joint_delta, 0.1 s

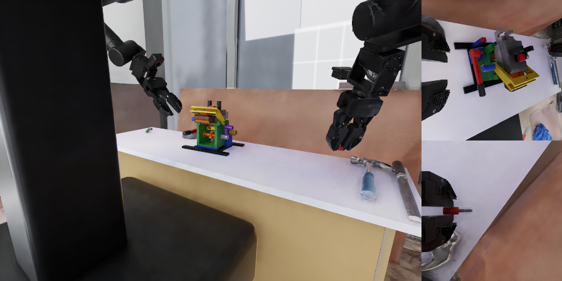R joints -18 -67 55 -84 -45 26 17, 351 -420 59, 28 22 -93, 61 -79 0, 12. L joints -45 67 -96 -97 15 -12 -23, 277 167 127, 7 -69 -72, -98 9 -18, 29. Camera -368 -459 231, 80 55 -25, 57 -82 0

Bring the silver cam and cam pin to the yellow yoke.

R500500500500500500500488 L473523493450428577484501
